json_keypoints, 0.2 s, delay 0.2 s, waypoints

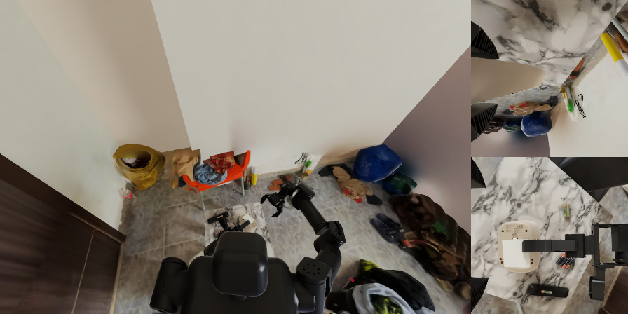R 439 -176 275, -26 46 -85, 75 64 12, 94. L 414 -60 102, 61 -60 -52, 17 -54 82, 54. Camera -42 13 1403, 63 1 -77, 2 -100 1
{"right": {"points": [469.5, -231.8, 376.8, 395.6, -213.3, 267.8, 481.9, -139.5, 281.9]}, "left": {"points": [341.3, 11.3, 165.0, 420.6, -80.5, 132.7, 408.1, -40.5, 72.2]}}

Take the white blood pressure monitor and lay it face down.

{"right": {"points": [470.3, -233.7, 374.6, 395.8, -215.3, 266.0, 481.9, -141.3, 279.7]}, "left": {"points": [348.5, 13.1, 127.1, 429.0, -63.0, 78.2, 414.3, -53.5, 50.3]}}
